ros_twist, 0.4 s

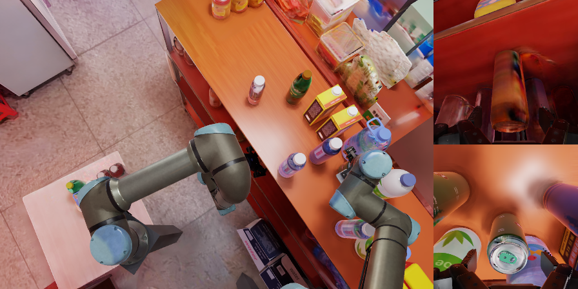R 647 -225 919, 25 -12 -96, 44 90 0, 82. L 585 43 538, 51 -48 -71, 68 73 0, 74. Camera 220 71 2058, 20 13 -97, 55 -84 0

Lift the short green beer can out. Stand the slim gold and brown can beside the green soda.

right_twist: {linear: {x: 0.018, y: -0.008, z: -0.071}, angular: {x: 0.00, y: 0.00, z: 0.00}}
right_gripper: {position: 0.082}
left_twist: {linear: {x: 0.036, y: -0.032, z: -0.052}, angular: {x: 0.00, y: 0.00, z: 0.00}}
left_gripper: {position: 0.074}
